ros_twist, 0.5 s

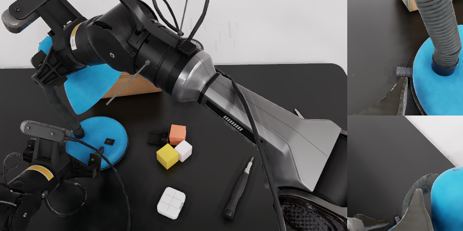R 402 223 250, 53 63 -57, 82 -56 14, 60. L 352 234 38, 83 -18 -53, -25 -97 -5, 100. Camera 16 34 565, 62 -1 -78, -1 -100 0

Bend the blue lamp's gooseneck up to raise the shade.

right_twist: {linear: {x: -0.002, y: -0.010, z: 0.027}, angular: {x: 0.02, y: -0.02, z: -0.01}}
right_gripper: {position: 0.088}
left_twist: {linear: {x: 0.000, y: -0.001, z: 0.000}, angular: {x: 0.01, y: 0.02, z: -0.01}}
left_gripper: {position: 0.100}
